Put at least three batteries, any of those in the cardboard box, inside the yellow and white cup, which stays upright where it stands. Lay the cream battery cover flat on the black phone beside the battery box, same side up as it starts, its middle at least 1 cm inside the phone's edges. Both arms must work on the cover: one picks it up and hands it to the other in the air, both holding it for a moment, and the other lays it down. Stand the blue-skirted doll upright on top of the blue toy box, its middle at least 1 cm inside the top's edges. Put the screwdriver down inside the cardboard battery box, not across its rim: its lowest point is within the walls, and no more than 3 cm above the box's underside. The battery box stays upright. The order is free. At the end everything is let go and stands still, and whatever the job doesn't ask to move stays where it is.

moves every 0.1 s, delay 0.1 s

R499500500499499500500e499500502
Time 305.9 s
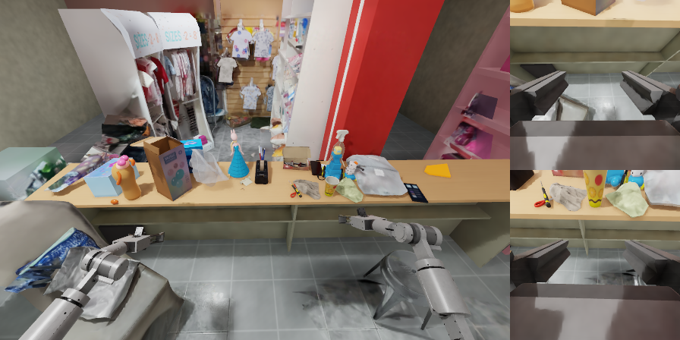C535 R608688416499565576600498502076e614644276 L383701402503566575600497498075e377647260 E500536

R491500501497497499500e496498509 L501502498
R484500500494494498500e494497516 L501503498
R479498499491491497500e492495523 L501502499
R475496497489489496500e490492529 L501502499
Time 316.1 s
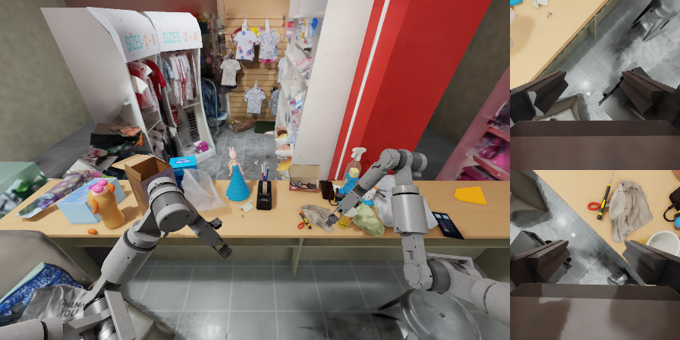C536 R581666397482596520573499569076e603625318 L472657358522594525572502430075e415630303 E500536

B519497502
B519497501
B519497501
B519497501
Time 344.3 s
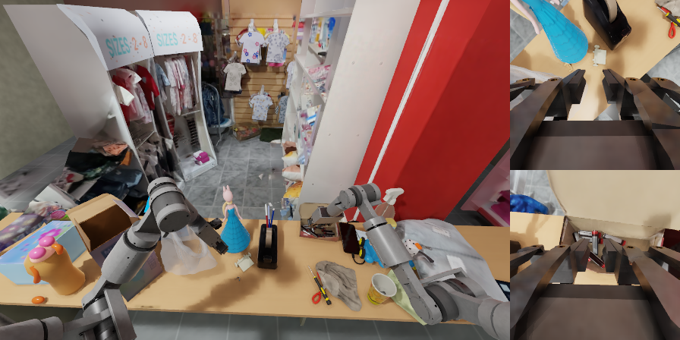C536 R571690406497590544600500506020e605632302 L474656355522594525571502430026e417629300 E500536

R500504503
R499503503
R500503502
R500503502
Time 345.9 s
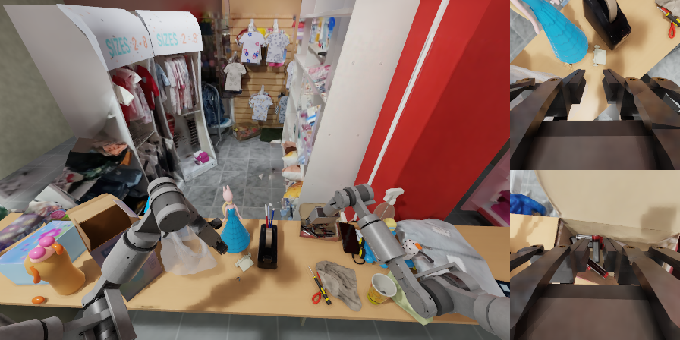C536 R571694409498590543600500505020e603631304 L474656355523594525571502430026e417629300 E500536

hold
R500503499
R499505498
R499506498
R500506499
R500506500
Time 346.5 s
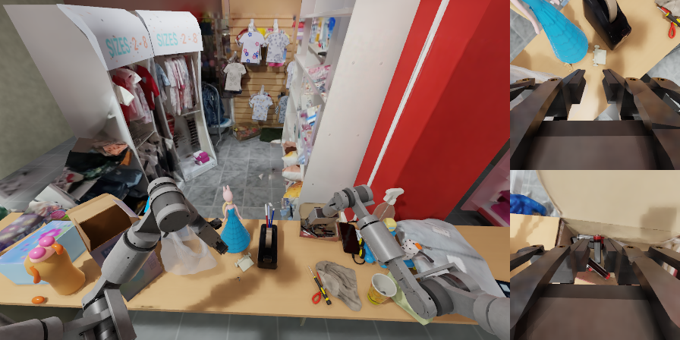C536 R570695410498590544600500505020e603631304 L474656355523594525571502430026e417629300 E500536

R500505502
R500503501501500501488
R500501500501500501488
R501500500500500500494
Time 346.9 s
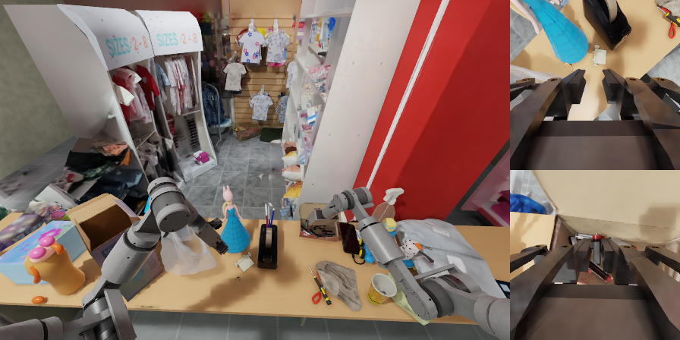C536 R570697410498590545600500505013e603631304 L474656355523594525571502430026e417629300 E500536

hold
hold
hold
R500494500
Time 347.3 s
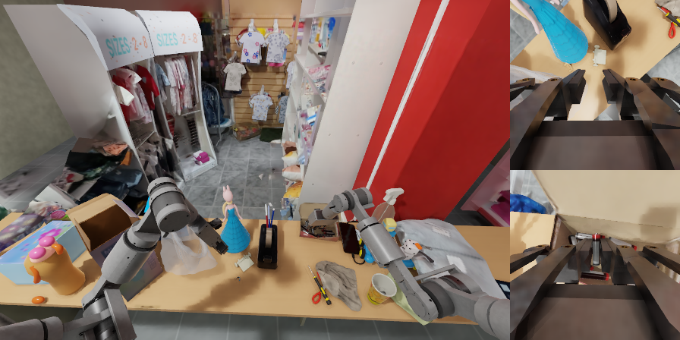C536 R570697410498589545600500505012e603631303 L474656355522594525571502430026e417629300 E500536

R500487500
R500471500
R500457500
R501449501
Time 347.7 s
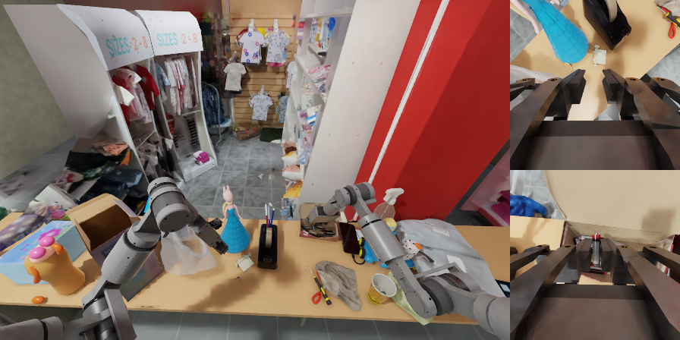C536 R570689409498590544600500505012e603630305 L474656355522594525571502430026e417629300 E500536

R501449500
R500470501
R500492501
hold
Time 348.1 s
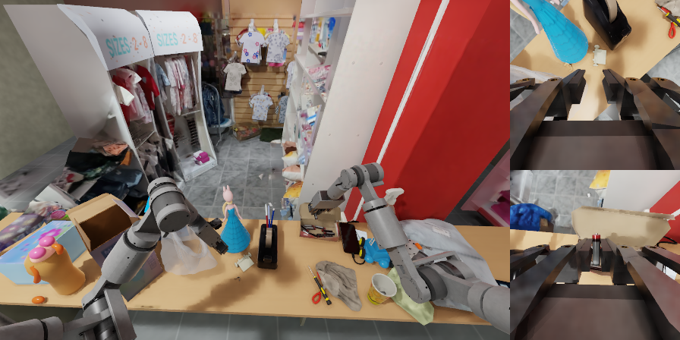C536 R569672410497589545600500505012e602627310 L474656355522594525571502430026e416629300 E500536

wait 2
R505501494498499500500e505501499
R518503477495498501500e520506494
R533505455492495502500e540512485
R543504433490491502500e555514477
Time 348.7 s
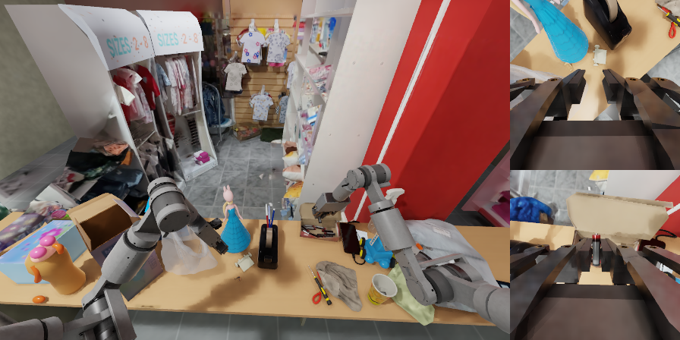C536 R574673403495592540600502508012e609628308 L474656355522594525571502430026e416629300 E500536

R550500414488486500500e564512470
R552499401487482496500e566506467
R553495396487480494500e566500466
R549494400487479493500e557496468
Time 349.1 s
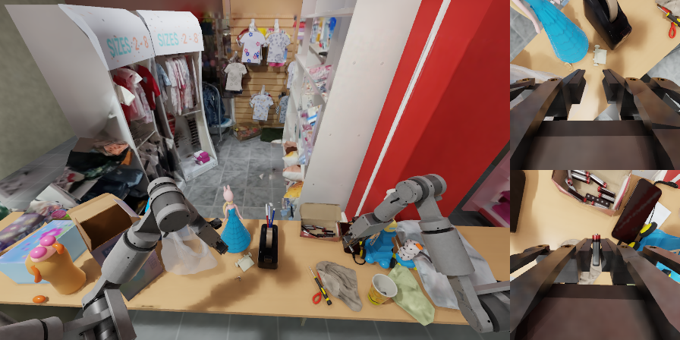C536 R595673365491597521595503530012e634632297 L474656355523594525571502430026e417629300 E500536

R541494420490482492500e544493475
R526496449493489494500e526494485
R511498480497496498500e510497494
R502500497
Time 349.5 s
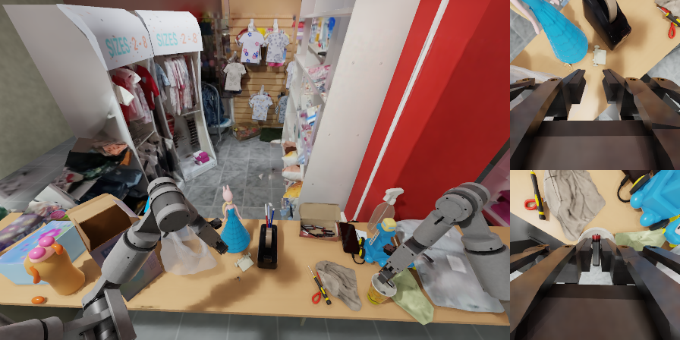C536 R610671336497600506587500550012e650630287 L474656355523594525571502430026e417629300 E500536

hold
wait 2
R500506500
R500512500
R500514500
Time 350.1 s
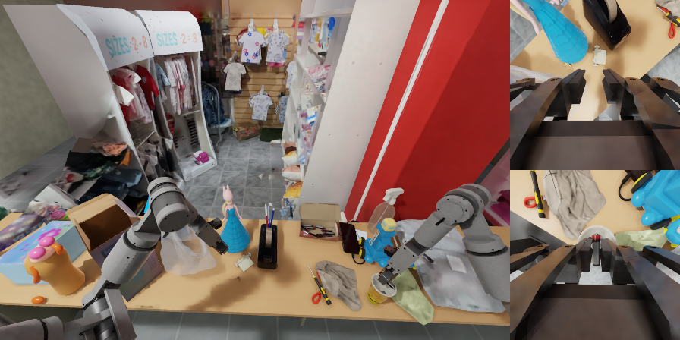C536 R610672336496600507586500550012e651631286 L474656355523594525571502430026e417629300 E500536

R500514500
R499514499
R499512499
R500511499
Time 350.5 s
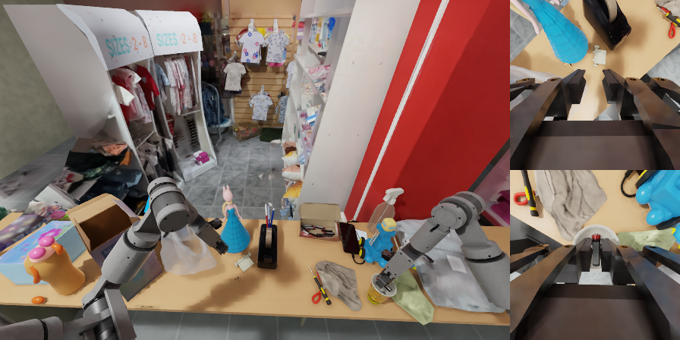C536 R610678336496600507586500550012e652632282 L474656355523594525571502430026e417629300 E500536

R500513500e506499494
R500514500e506499493
R501513500
R500514499
